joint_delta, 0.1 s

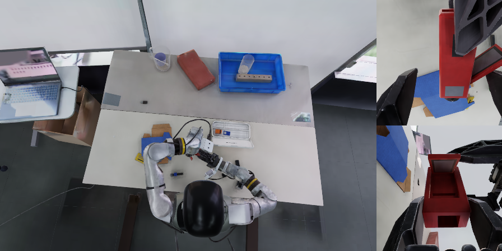R joints -18 -51 45 -12 -47 -23 -19, 243 -2 115, 46 89 3, 11 -9 99, 40. L joints -110 31 -93 -2 -36 62 -71, 254 36 128, -10 9 -99, -97 20 11, 65. Camera 43 50 1084, 32 0 -95, 3 -100 1

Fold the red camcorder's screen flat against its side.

R500500500500500500500460 L501466496560511477485501
